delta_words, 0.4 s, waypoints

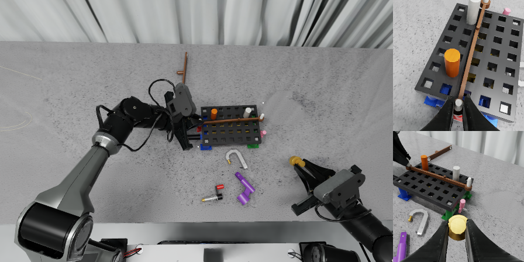R 250 581 142, -44 38 81, 85 -10 51, 14. L 5 651 291, 74 63 25, 34 -2 -94, 8. Camera 740, 0 93 37, 100 0 0

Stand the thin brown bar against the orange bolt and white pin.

R away 1 tipaway 0 close 14 L right 4 down 1 near 7 ccw 17 close 8
